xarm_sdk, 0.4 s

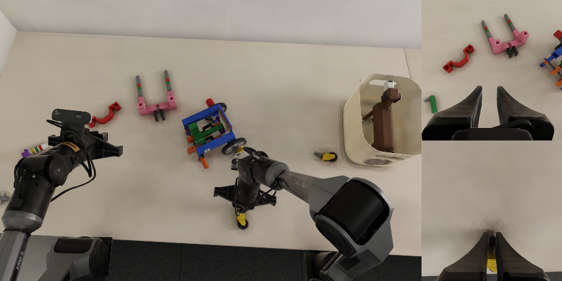R 144 -81 17, -26 2 -97, -10 -100 0, 7. L 262 281 201, 62 -6 -78, -10 -99 0, 17. Camera -3 0 878, 37 2 -93, 6 -100 0
right.set_servo_cartesian([143.8, -80.7, 16.9, 179.8, 14.9, -5.7])
right.set_gripper_position(63)
left.set_servo_cartesian([262.1, 280.9, 200.5, -179.9, -38.8, -6.0])
left.set_gripper_position(153)

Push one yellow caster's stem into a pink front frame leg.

right.set_servo_cartesian([146.8, -73.4, 46.2, 181.4, 14.8, -7.8])
right.set_gripper_position(0)
left.set_servo_cartesian([262.0, 281.0, 200.5, -180.0, -38.8, -6.0])
